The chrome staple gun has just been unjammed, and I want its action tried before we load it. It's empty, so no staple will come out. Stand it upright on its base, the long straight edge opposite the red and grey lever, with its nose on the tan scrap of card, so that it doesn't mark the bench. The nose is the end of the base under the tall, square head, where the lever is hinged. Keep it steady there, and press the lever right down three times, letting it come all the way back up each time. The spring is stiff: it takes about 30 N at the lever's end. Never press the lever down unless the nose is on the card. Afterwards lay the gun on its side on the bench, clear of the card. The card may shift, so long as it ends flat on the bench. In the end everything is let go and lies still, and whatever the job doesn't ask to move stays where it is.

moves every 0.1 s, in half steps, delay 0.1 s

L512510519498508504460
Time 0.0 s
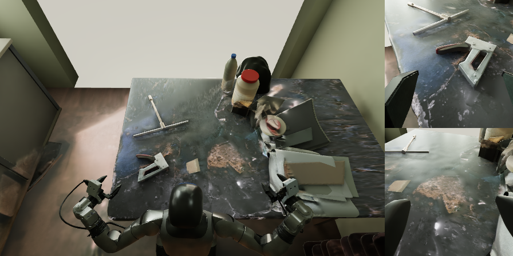C555 R583713334459526587591502542081e576724271 L414734339546527585588496453082e422741277

L524522537497516510460
L534532554495522514461
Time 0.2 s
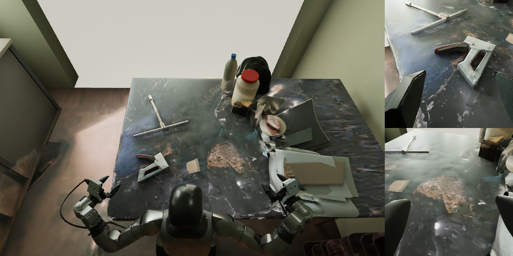C555 R583713334459526587591502542081e576724271 L416735340549527583587496450057e422741278

L538536562494522515480e484484532
L538536562493522513493e484478535
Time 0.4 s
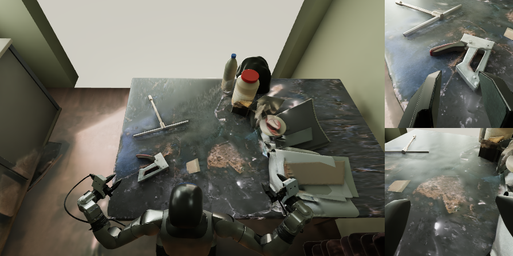C555 R583713334459526587591502542081e576724271 L419738345553531579583499445032e421741281

L539536563493524510500
L537536565493524510500
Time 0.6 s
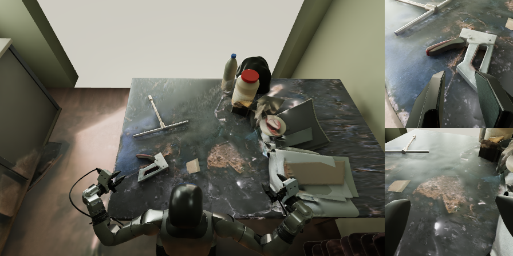C555 R583713334459526587591502542081e576724271 L422742351557536574579501439028e419739284

L535536559491524512500
L534544554485524517500
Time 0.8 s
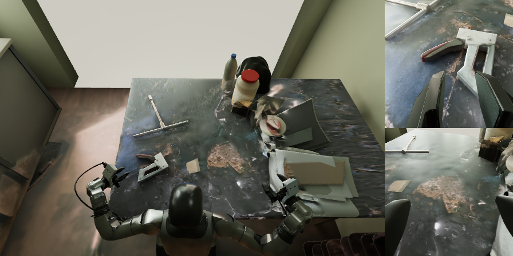C555 R583713334459526587591502542081e576724271 L425744357562538569574502433028e418738289

L536548556483524521500
L525538539485516517500
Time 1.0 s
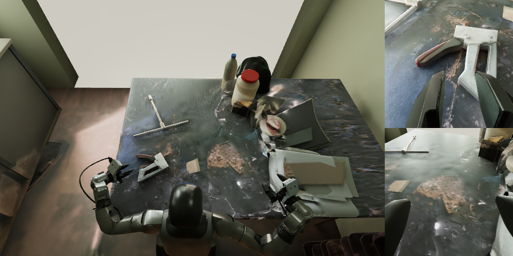C555 R583713334459526587591502542081e576724271 L429748362565544562568503427028e418736295

L523538523482514519500e498470534
L526536518480514526500e501468534
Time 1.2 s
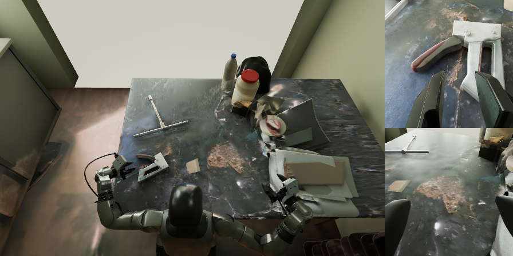C555 R583713334459526587591502542081e576724271 L431750365566548558564503424028e418735299

L522518516488512517500
L520522507483510518500
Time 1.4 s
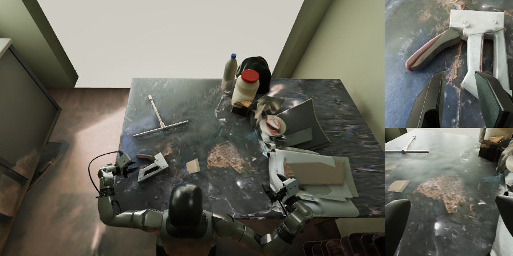C555 R583713334459526587591502542081e576724271 L434754366564558550560503420028e417732302

L518520501481508525500
L516512501486506521500
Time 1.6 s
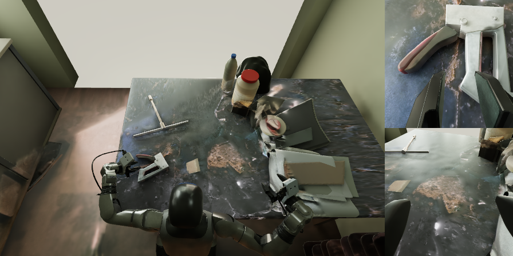C555 R583713334459526587591502542081e576724271 L436756367563564545557502418028e418731304

L515512496487506520500
L513508497487506520500
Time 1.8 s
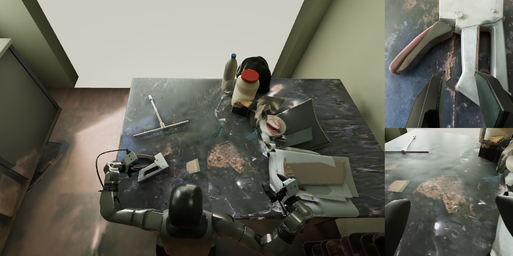C555 R583713334459526587591502542081e576724271 L437758366559570540555500417028e418729306

L513504497487506520500
L508504497491504515500
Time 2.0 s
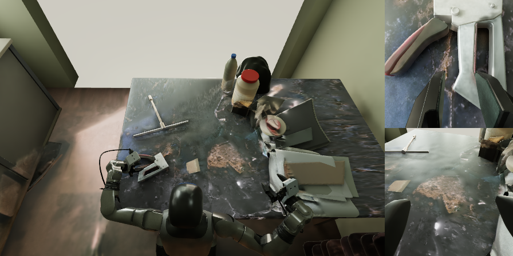C555 R583713334459526587591502542081e576724271 L439759366556575536553500415028e418728307

L506502495493502513500
L508498497494502515500
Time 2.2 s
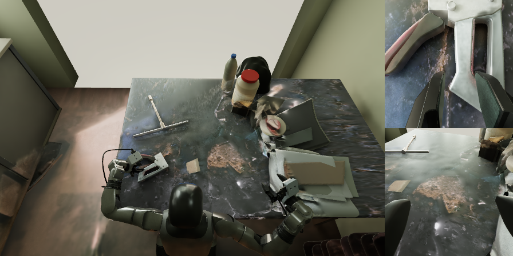C555 R583713334459526587591502542081e576724271 L439761365554578532553499415028e418728308

L508496497494502515500
L508496497494502515500
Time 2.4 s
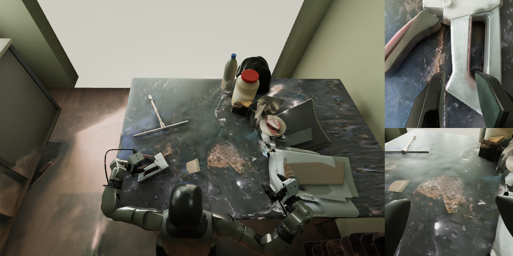C555 R583713334459526587591502542081e576724271 L440761364551581529552499414028e419727309

L504494499496502511500
L500492503499500506500
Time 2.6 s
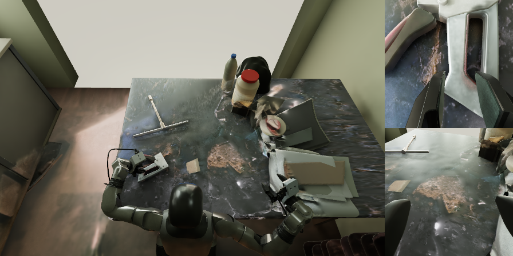C555 R583713334459526587591502542081e576724271 L441762364549583527551498414028e419727310

L496492505
L498488507
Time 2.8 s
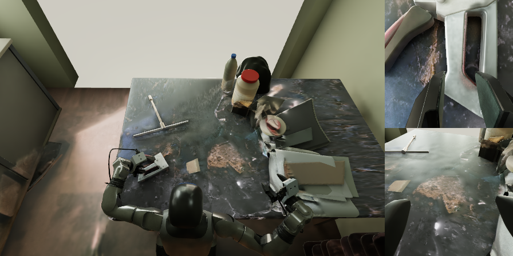C555 R583713334459526587591502542081e576724271 L441762363547585525551497414028e419727310

L498488507e500488500
L498488507
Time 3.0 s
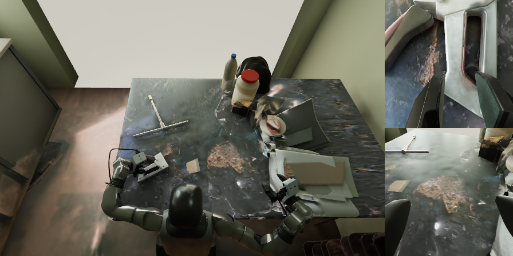C555 R583713334459526587591502542081e576724271 L441762363546585525551498414028e419726310

L502492506
L501494504
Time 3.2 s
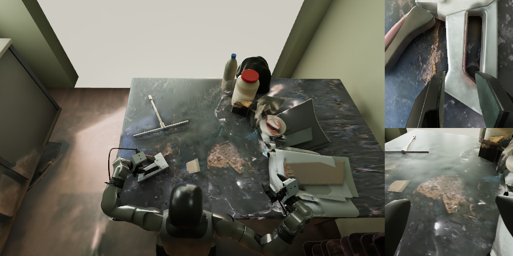C555 R583713334459526587591502542081e576724271 L441761363546585525551498414028e419725310

L501494504
hold
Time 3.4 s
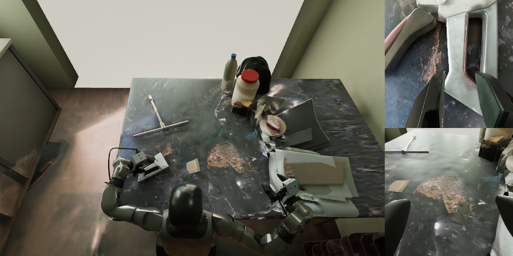C555 R583713334459526587591502542081e576724271 L441761364546585526551499414028e419725310

hold
hold
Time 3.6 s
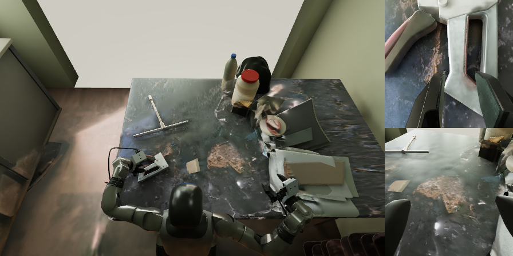C555 R583713334459526587591502542081e576724271 L441761364546585526551499414028e419725310

hold
hold
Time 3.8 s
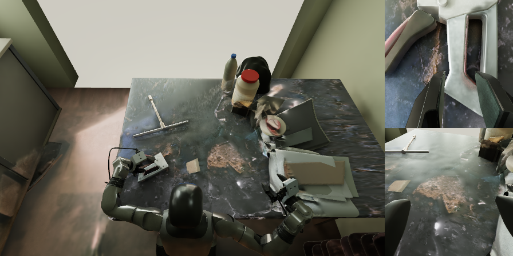C555 R583713334459526587591502542081e576724271 L441761364546585526551499414028e419725310

L506516505
L513528510
L513526510
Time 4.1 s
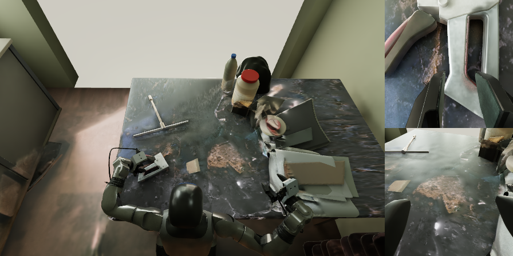C555 R583713334459526587591502542081e576724271 L442762364547584526551499414028e419726311

L509526508
L508524507
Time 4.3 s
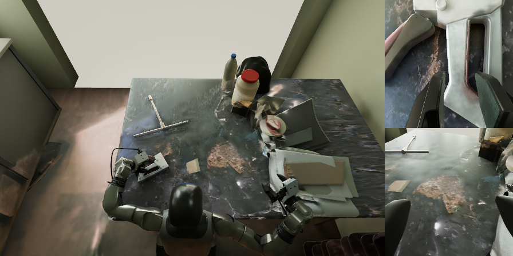C555 R583713334459526587591502542081e576724271 L444764365547584526550499414028e420728312

L509524505
L508520507
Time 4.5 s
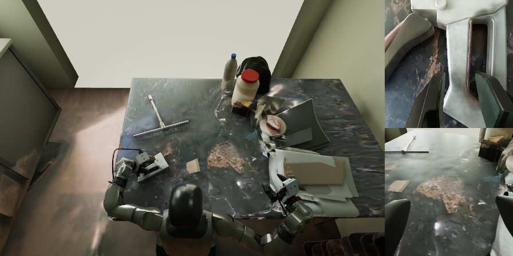C555 R583713334459526587591502542081e576724271 L444766366547584526551498414028e420729312

L506516505
L506514505
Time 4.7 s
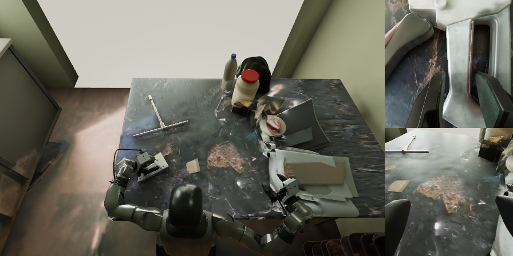C555 R583713334459526587591502542081e576724271 L445768366547584526551499414028e420730313

L502510503
L504510502
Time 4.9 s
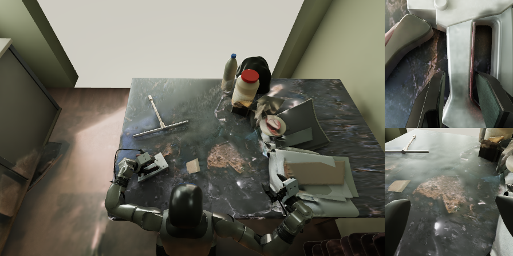C555 R583713334459526587591502542081e576724271 L446769367547584526551499414028e420730313

L505510504
L504506502501500502472
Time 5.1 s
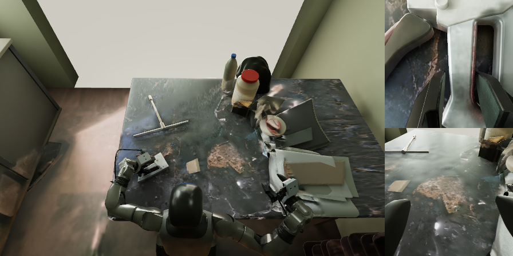C555 R583713334459526587591502542081e576724271 L446769367547584527551499414028e421731313

L500502500501500502472
L497500500501500502483
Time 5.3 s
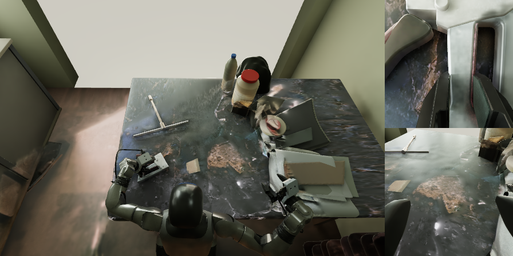C555 R583713334459526587591502542081e576724271 L446770367547584527551498414018e421731314

L497500500501500502483
L499500498501500502484
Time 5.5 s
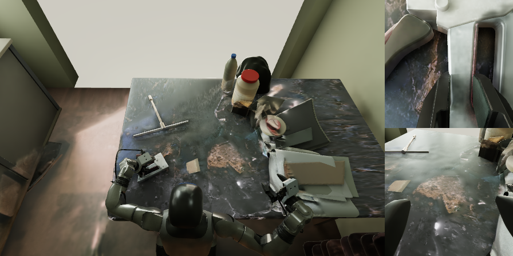C555 R583713334459526587591502542081e576724271 L446770367547584527551499414017e421731313

hold
R494506505503498500460 L501490502
R485510509505496504460 L502478503502502499490
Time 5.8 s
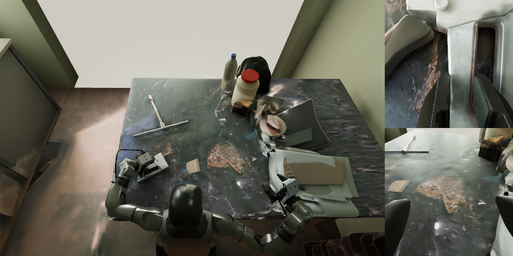C555 R583713334459526588591502542074e576724271 L446770367547584527551499414017e421731313

R472518516508492504460 L504464505513506500490
R463520521509486505460 L503452508525512503490
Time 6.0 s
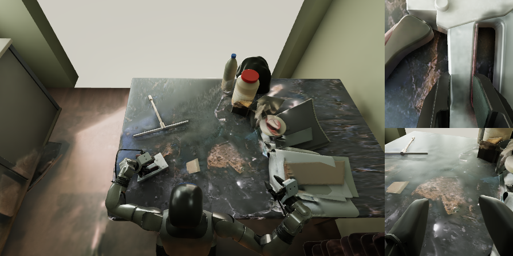C555 R583714335459523588591502541042e575726271 L446769367546585527552499415017e420731313

R457526526511484504465e496526498 L524446514539516505490
R452528529512482506483e496528498 L544444521545520506490
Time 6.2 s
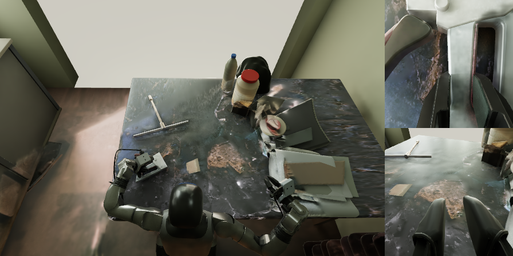C555 R580716337456520588590503544009e575729271 L445767366544584531550505414017e420729311

R444530536515480506500 L556448523548522506490
R439530539516478505500 L556448523549522508490
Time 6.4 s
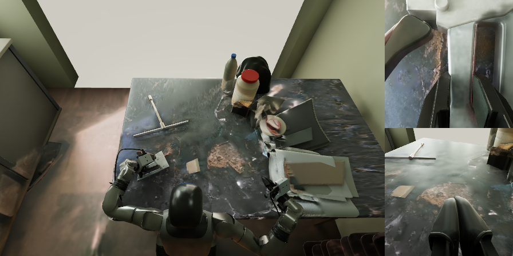C555 R577719339452516586588502548000e575732271 L448764368544582538545516412017e419729310

R435534540515476503500 L553454520549520508490
R432536543514474502500 L553454520549520508490
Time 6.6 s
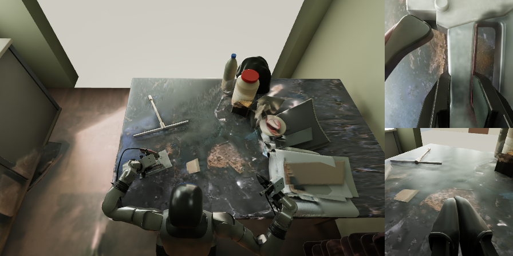C555 R572722343447511584585501553000e575735272 L452762369544578545540528412017e419729309

R452524529508482501500 L536462518536514505490
R450522531507482500500 L536466518535514503490
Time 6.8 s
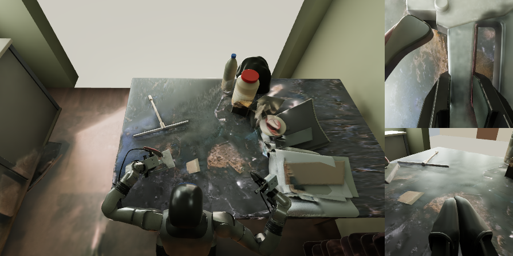C555 R567725346441507581581500559000e575738274 L456759369545574550535538414017e419729308

R447524536509480498500 L536468518538512503490
R450520531510482497500 L537470515535512503490
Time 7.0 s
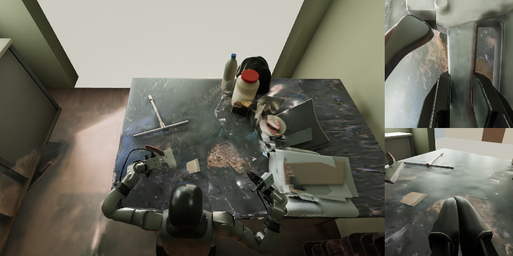C555 R563727349437505578578499563000e575740276 L458758370545571554532544416017e419730308

R447522533508480494500 L537468515538514503490
R441522538508478491500 L537470515538514503490
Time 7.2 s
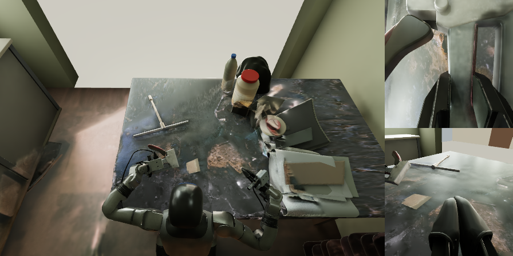C555 R559729352433503574574497567000e575742279 L461757371546567559528552419017e419731308

R444518536507478492500 L537472512535514503490
R444518536504480489500 L539472511537514502490
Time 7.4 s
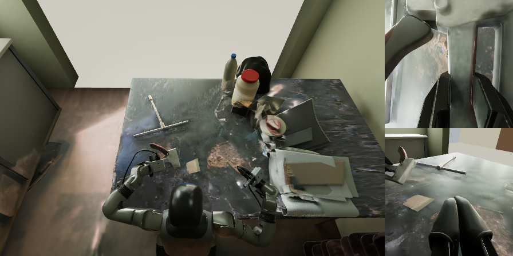C555 R554731355428502570569493572000e575743283 L463756372547562562525559423017e419732308

R438516540502478486500 L539476511538514503490
R442514537502478486500 L536476510537514502490
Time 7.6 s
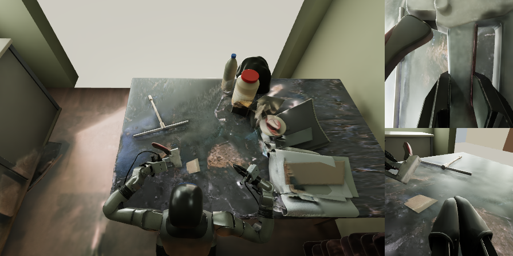C555 R549732359424504565565491576000e576743287 L465756372548558566522565427017e419733308

R441514535499480483500 L539476511537514502490
R434510536498480481500 L541476511540514502490
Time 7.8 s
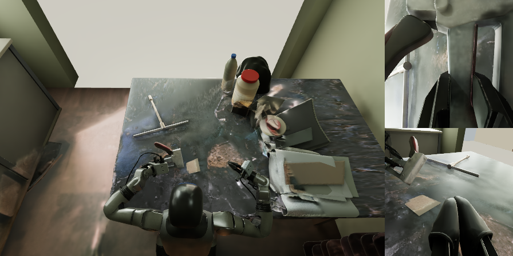C555 R544733362420507560559488580000e576742292 L468755373550553569518571432017e419734308

R442506530499482483500 L539476508536514500490
R442506527494482479500 L539474508538516501490
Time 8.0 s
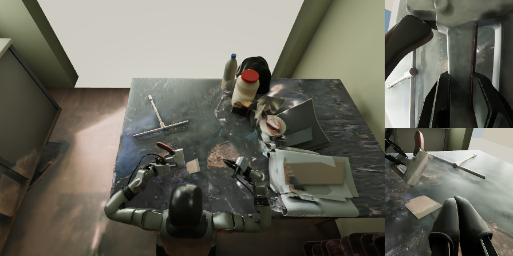C555 R538733365417511555553484583000e577741297 L470755373552548571515577437017e420736308

R436504529492482476500 L542474508544516501490
R447502523494486479500 L538478506536514500490e511528504
